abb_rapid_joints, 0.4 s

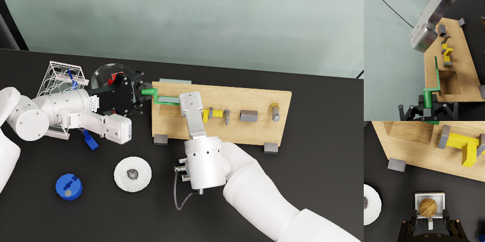R joints 73 13 -90 -63 125 43 -52, 547 -10 50, 33 9 -94, 28 -96 0, 45. L joints -58 29 53 -52 6 -26 -37, 656 108 174, 53 -74 -42, -64 -3 -76, 16. Camera 192 -28 1007, 44 6 -90, 13 -99 0
T_ROB_R: MoveAbsJ [73.1,12.9,-90.1,-63.1,125.2,42.6,-52.2], vmax, fine, tool0;
T_ROB_R: g_MoveTo 45.2;
T_ROB_L: MoveAbsJ [-57.5,28.6,53.1,-52.1,5.8,-25.6,-37.4], vmax, fine, tool0;
T_ROB_L: g_MoveTo 15.9;

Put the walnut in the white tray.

T_ROB_R: MoveAbsJ [64.0,31.0,-95.6,-99.2,100.8,11.6,-56.3], vmax, fine, tool0;
T_ROB_R: g_MoveTo 28.5;
T_ROB_L: g_MoveTo 12.9;
